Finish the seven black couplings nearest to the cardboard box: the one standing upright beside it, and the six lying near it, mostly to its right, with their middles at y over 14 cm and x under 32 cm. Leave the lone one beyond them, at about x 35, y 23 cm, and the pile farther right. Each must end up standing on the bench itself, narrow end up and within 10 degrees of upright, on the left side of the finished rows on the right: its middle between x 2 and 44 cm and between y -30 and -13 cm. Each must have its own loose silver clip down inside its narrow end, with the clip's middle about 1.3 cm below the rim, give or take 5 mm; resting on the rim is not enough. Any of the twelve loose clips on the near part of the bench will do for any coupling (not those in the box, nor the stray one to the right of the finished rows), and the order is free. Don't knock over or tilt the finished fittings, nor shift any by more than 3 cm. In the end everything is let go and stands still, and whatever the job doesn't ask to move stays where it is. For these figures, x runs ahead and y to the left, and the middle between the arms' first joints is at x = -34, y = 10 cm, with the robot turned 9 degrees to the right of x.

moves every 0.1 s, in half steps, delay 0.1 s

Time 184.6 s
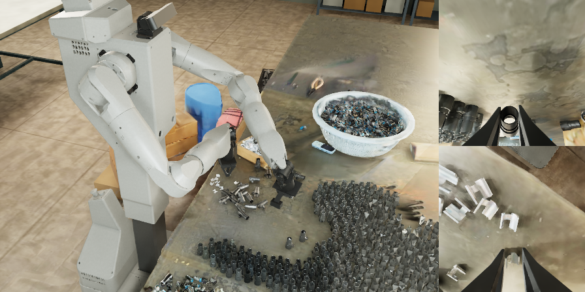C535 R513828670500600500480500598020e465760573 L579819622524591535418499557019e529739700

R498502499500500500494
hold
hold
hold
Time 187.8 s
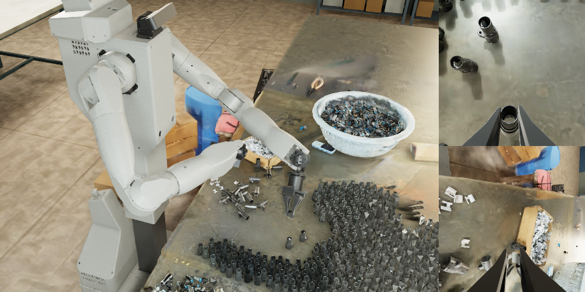C535 R519791656495563577530427561014e440754542 L573814588481583447409505541019e516757702

R491496456531522514500 L483506455466492517500
R492500454529522513500 L479506454465492519500
R496500454530522511500 L478508455465490519500
R494502453530524511500 L478510455466490517500
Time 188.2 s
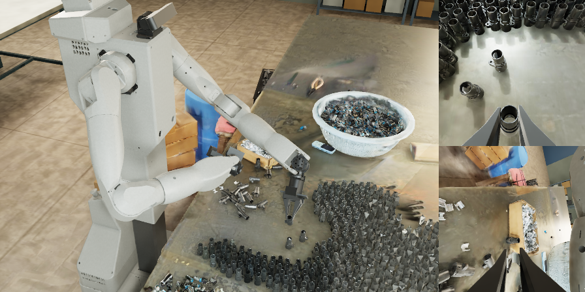C535 R519788648504544590544418538014e427754538 L572813580477565428406504533019e511762698

R492506452529524513500 L478510455466490517500
R490510453529524513500 L481514454468490518500
R494510453529526513500 L481514454468490516500
R494508453529526513500 L484524468481494510500
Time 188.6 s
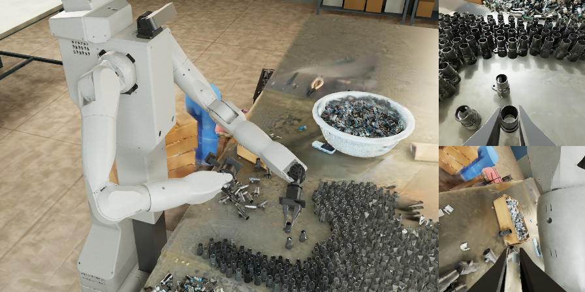C535 R519787640518524595554417511014e416755535 L570814572478543413403501525019e505765692

R492508454527526512500 L487534484494498504500
R492506454528526511500 L495524496
R492506454527526512500 L498508499
R492508454527528512500 L499502502500500500514
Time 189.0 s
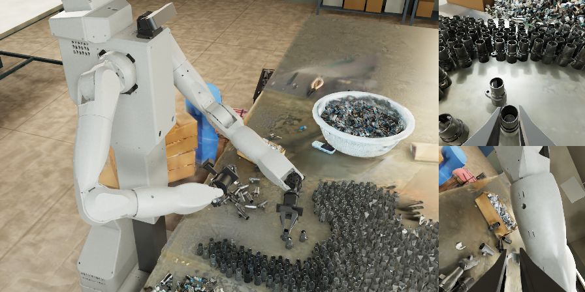C535 R519787631535506594560422483014e405755534 L568818568478537410403499523019e502766687

R494508453527528512500 L500500500500500500514
R494508453525528514500 L499502502500500500509
R494508455525528514500
R496506454525530514500 L503484520506504496500
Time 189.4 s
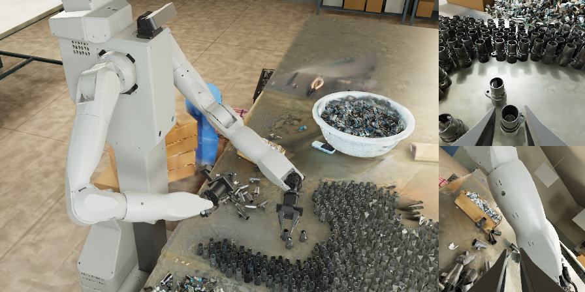C535 R519787621553492584560432457014e396754533 L568818568478537410403499523031e502766688

R495504456525530514500 L506466541511506493500
R498504461521528512500 L505464566519508488500
R500504461519526512500 L499478581525510484500
R502502473514518508500 L498488568520508486500
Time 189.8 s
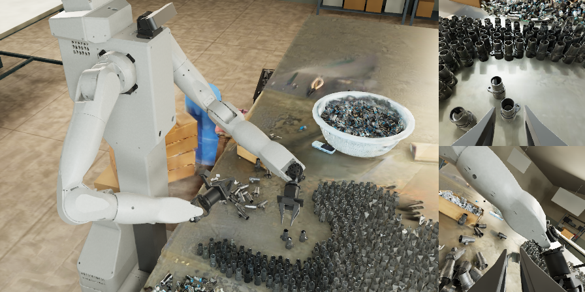C535 R519788612570485569553446434015e389753533 L568811575477547415404503528031e504767696

R505502474514518508500 L488498566521508489500
R511500470518524509500 L481502572526510488500
R510500474514520508500 L478496558521510491500
R510502480514518509500 L493492564519506488500
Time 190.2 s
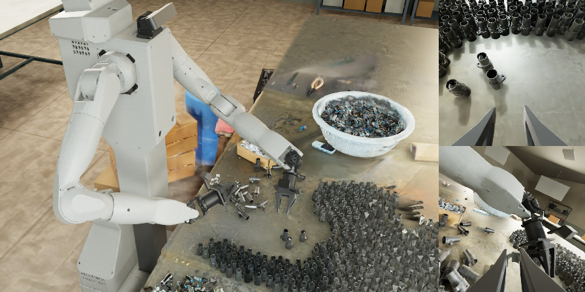C535 R521787605581482556545457422015e386753534 L565810588476562425407506535031e507767710

R518500475515524510500 L489496573525508486500
R517498479514520509500 L488496566521508489500
R519500488514518509500 L490494565521506489500
R526500487515522510500 L490492571525508486500
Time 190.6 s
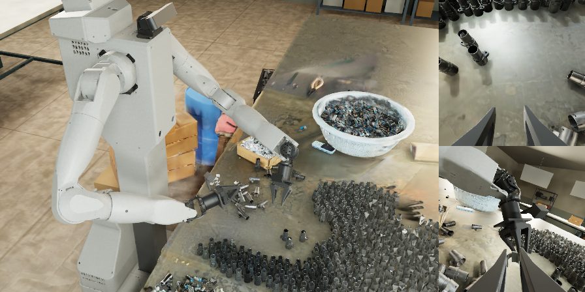C535 R525788599589484542535467412015e385755535 L563810600478574436409507540031e509766722

R525498490514520508500 L488488560521508489500
R527498497514520509500e499530525 L495488564522506487500
R532498495515524512500e503534531 L490492571525506486500
R526498499514520509500 L489490564521508489500
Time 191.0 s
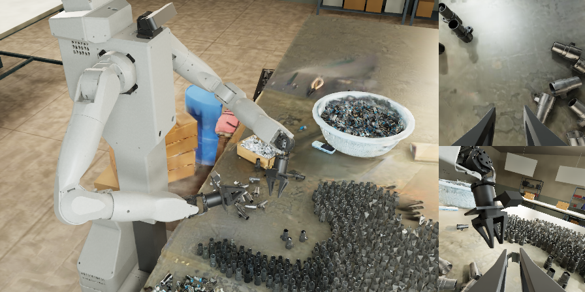C535 R531788596596487526522477405014e385758538 L560809612482585450412508546031e512762731

R526500510514518509500 L492490566521506489500
R533502504513524511500 L492490572525506486500
R531498503511520511500 L487488563522506487500
R531494509514518509500 L490488565520504486500
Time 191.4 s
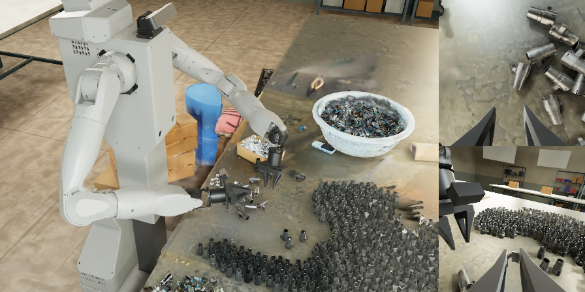C535 R536789595599494509508487401014e388764544 L556808624487593465415508552031e515757740

R535496505513522511500 L490488571522506487500
R533496502511522511500 L487490568521506489500
R535494509511520511500 L491488569522504487500
R537496505511522511500 L490486571523504485500
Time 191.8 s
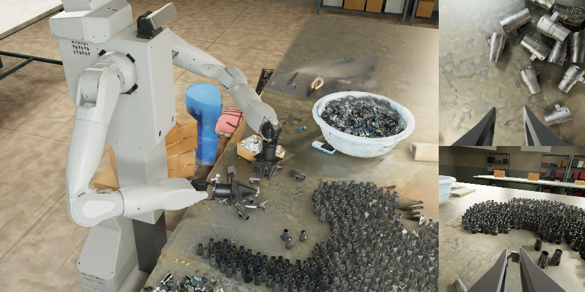C535 R542790595600503494494494400014e392770550 L554807637495598480418507556031e516752749

R536494501509522510500e530538552 L488486566521504489500
R537496503511520511500e529540558 L491488569522504487500
R536504501512522513500 L489486573523504485500
R533510504510520512500 L488488570522504487500
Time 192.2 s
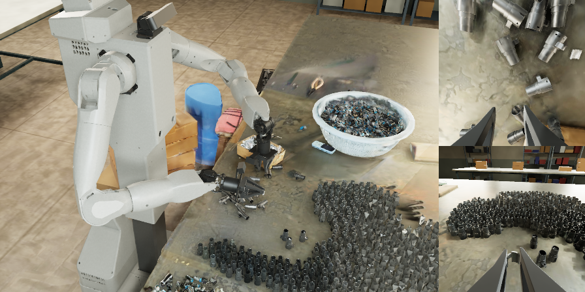C535 R549789594597511479479499402014e397777559 L551805650503600496420505560031e518745756

R531512503510520512500 L488486570521504489500
R534508494510522514500e532540579 L488486572522504487500
R534506489508522512500e528540590 L488486572520504486500
R527516491511524515500 L488488572520504486500
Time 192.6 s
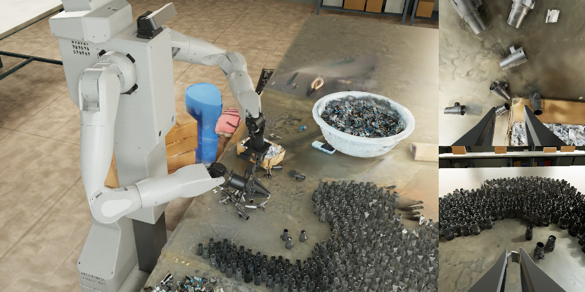C535 R555791591591522465464502407014e404783570 L548804664512599511423502563031e519739763

R519540496513526522500 L489490573522504487500
R513532499509518516500e518528593 L492492555516502491500
R516522485507520515500e524528607 L498504540509500493500
R512530479510528519500 L501516537507500494500e499480519
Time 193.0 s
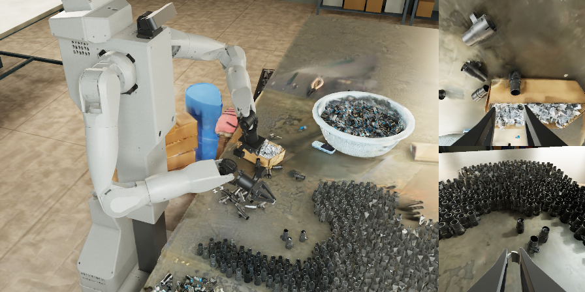C535 R558796587581534453449501414014e410789586 L545803677520595523425500566031e518734769

R518548487511520517500 L504522529e501484513
R523538483505508508500e524508567 L503522520
R520516475e512508558 L509508504
R510512474 L505516504
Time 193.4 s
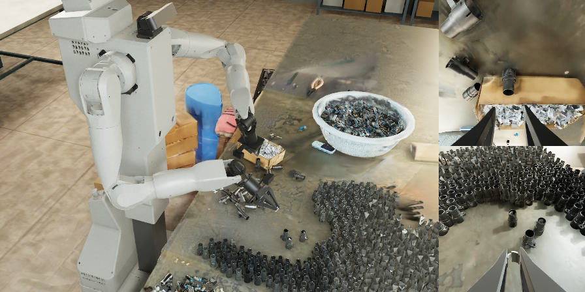C535 R561802582572543446440500420014e415791599 L546807681523594526425500566031e518732772

R511524504 L504520506
R506520496e501504537 L500518506
R505510487e503504544 L498516506
R504510491 L501514503
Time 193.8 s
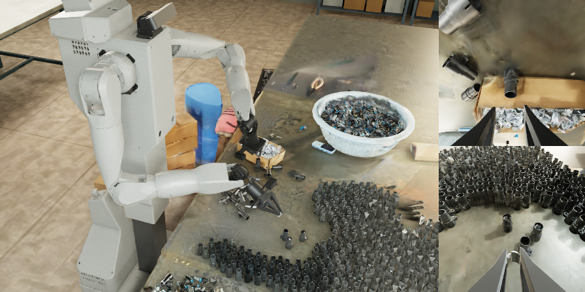C535 R563805579572543445440499420014e416792604 L547809682523594526424501565031e517733772

R508514507 L500516504
R503508497 L499512504
R505506491e505500527 L496506500
R507506488e507500533 L496504499
